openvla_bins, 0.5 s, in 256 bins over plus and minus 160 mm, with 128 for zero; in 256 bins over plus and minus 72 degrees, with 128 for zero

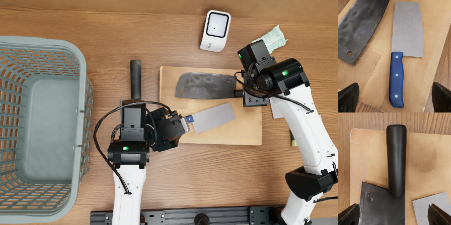R 261 -73 737, 15 0 99, 6 100 -1, 65. L 13 39 696, 60 -19 78, 36 93 -5, 69. Camera 851, 9 -9 -99

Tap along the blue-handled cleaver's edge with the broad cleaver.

126 132 181 120 130 127 172 147 121 189 128 128 129 186
